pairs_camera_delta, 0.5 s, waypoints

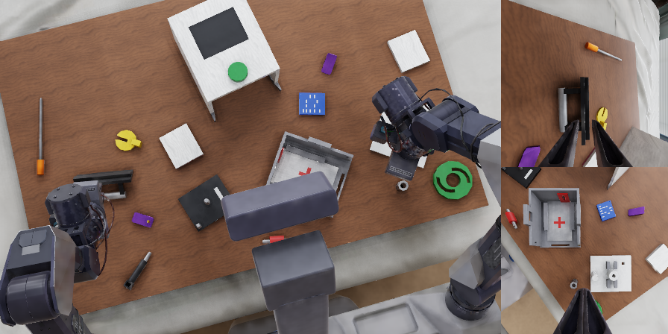R 278 -28 1170, 1 14 99, 34 -93 13, 0. L -303 48 1239, -5 -46 89, -7 -88 -46, 17. Camera 1342, 0 -15 -99

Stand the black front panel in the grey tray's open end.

R: position x=+0 y=+0 z=+0 rotation rx=-0.1 ry=+0.0 rz=+0.0 | L: position x=-1 y=-12 z=+41 rotation rx=-0.4 ry=-0.4 rz=-0.6
